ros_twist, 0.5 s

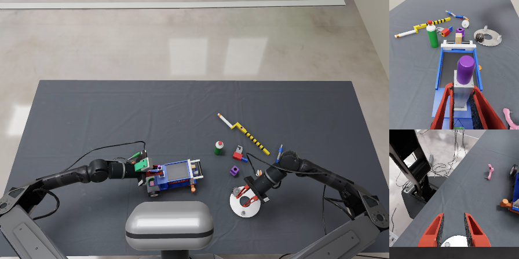R 258 -227 226, -42 61 -67, 85 52 -6, 32. L 393 88 187, 15 -85 -50, -99 -17 0, 16. Camera 65 -30 1208, 45 -3 -89, -3 -100 2

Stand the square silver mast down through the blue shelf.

right_twist: {linear: {x: 0.000, y: 0.000, z: 0.000}, angular: {x: 0.00, y: 0.00, z: 0.00}}
right_gripper: {position: 0.032}
left_twist: {linear: {x: 0.000, y: -0.001, z: -0.011}, angular: {x: 0.00, y: 0.00, z: 0.00}}
left_gripper: {position: 0.000}
